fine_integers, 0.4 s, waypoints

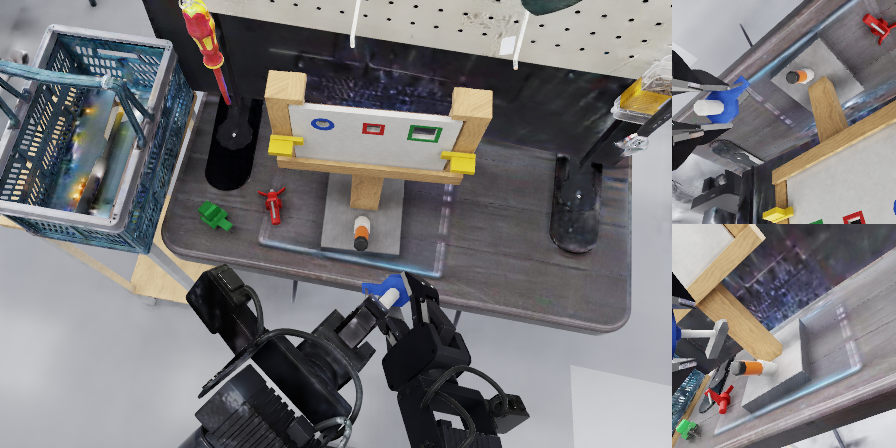R 391 -3 182, 82 37 -44, -57 48 -67, 38. L 339 36 256, 62 -31 -72, 56 -48 68, 29. Camera 231 46 857, 32 7 -94, 21 -98 0
39138,-296,18163,-11991,16440,-2634,3779,33912,3637,25583,22068,11042,5941,2938

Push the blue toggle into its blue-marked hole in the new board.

39197,-348,18290,-11975,16421,-2661,2614,36891,2041,21713,22119,11086,5853,2958
